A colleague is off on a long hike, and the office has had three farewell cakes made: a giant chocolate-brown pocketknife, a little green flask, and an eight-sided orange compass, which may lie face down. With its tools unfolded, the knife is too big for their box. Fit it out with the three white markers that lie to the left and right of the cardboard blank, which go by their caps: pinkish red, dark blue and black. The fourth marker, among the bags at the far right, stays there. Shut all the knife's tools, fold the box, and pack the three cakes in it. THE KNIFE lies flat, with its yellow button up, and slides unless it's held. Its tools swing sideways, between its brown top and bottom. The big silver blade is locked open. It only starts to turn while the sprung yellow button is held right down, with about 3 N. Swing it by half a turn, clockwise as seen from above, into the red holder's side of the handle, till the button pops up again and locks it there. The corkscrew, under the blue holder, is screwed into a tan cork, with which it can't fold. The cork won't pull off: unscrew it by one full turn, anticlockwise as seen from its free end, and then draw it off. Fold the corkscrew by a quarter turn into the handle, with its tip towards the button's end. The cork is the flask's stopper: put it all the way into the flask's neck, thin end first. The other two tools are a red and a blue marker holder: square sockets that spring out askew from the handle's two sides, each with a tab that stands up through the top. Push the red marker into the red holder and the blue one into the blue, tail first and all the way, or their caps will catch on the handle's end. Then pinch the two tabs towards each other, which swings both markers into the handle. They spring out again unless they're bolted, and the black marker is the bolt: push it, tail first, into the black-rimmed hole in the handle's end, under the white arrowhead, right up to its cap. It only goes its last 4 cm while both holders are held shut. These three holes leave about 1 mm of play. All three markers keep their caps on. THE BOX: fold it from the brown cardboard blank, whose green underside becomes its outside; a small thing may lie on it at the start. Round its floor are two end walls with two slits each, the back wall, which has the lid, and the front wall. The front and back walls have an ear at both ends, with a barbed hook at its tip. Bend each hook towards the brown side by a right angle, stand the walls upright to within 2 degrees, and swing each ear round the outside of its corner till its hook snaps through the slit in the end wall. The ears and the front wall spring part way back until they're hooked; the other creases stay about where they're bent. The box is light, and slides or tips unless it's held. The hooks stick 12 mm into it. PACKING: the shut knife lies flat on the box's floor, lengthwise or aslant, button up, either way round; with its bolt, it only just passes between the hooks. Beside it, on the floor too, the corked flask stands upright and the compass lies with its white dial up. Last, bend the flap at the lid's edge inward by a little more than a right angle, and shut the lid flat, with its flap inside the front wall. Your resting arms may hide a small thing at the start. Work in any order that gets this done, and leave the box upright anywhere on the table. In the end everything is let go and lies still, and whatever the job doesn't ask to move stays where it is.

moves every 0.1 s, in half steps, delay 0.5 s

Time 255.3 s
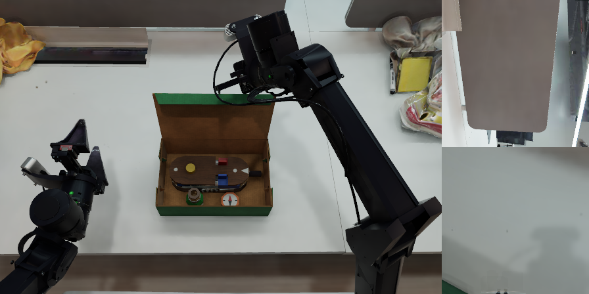C563 R509651370471577557590501544000 L435660336497505600501400505087

hold
hold
hold
hold
hold
hold
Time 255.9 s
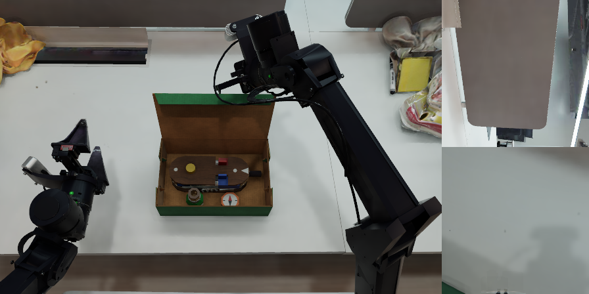C563 R509651370472577557590500543000 L436660336498505600501400505087

R500516502
R499534506
R499540510
R498530512
R498516502506498503500
R499506490
R500502458
R501500428
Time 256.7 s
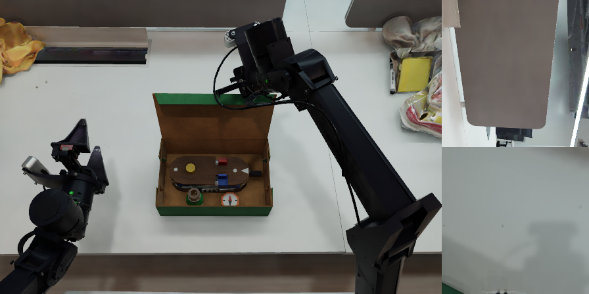C563 R509659370474579555590500543000 L436659336498505600501400505087

R502504436495500495500
R500506437
R501510430
R499514417
R499516419
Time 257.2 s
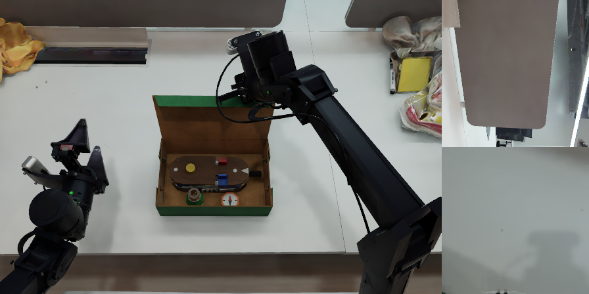C563 R510659366472576559591500542000 L436659336498505600501400505087

R498524421
R498528423
R498536427
R497540431
R496546435
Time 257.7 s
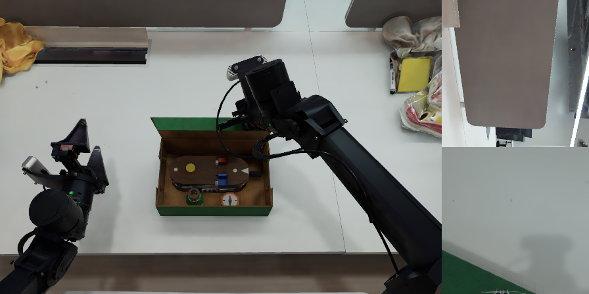C563 R511660351474576559591499541000 L436659336498505600501400505087

R496550439
R497556443
R497560447496496501500
R496564451496496501500
R496566457
